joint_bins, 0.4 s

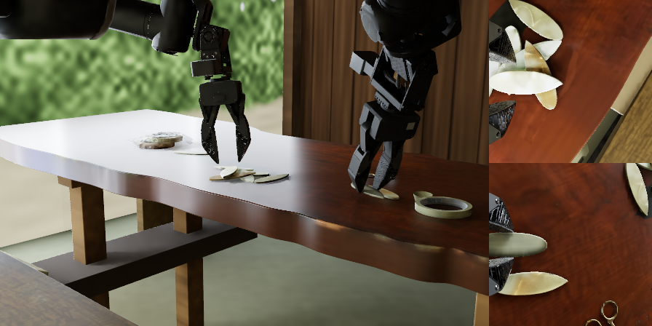R joints -71 -57 104 -85 -45 24 30, 461 -281 27, 16 35 -92, 91 -41 0, 29. L joints -56 30 -83 -87 -29 4 -70, 418 37 38, 0 -14 -99, -55 83 -12, 42. Camera -432 -838 300, 70 68 -22, 70 -72 0

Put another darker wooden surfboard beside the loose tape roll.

128 128 128 129 128 128 128 63 128 127 128 130 129 126 129 119
